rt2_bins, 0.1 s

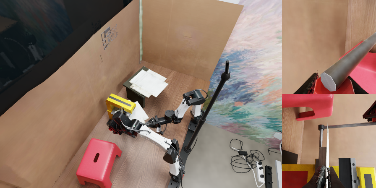R 338 33 181, 77 64 0, 0 0 100, 2. L 514 218 335, 76 -2 -64, -64 1 -76, 29. Camera 106 617 1367, 26 -55 -79, -90 -43 0

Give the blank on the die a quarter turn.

0 128 119 128 128 129 140 255 128 128 128 128 128 128 176
